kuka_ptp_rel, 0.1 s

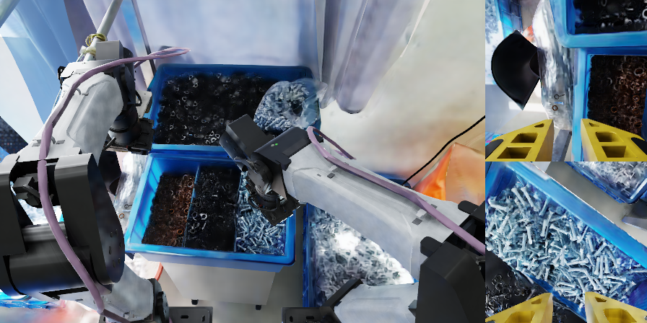R joints 38 76 52 -56 14 96, 217 -48 111, 28 -8 -96, -83 -52 -20, 21. L joints 8 89 71 -58 -7 12, 320 234 144, 22 15 -96, -5 -99 -16, 19. Camera -87 9 710, 55 0 -83, 0 -100 0

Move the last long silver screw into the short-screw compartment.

R: PTP_REL {A1 -0.25, A2 0.30, A3 1.40, A4 -0.76, A5 -0.01, A6 -0.23}
R: GRIP(21.6)
L: GRIP(18.9)
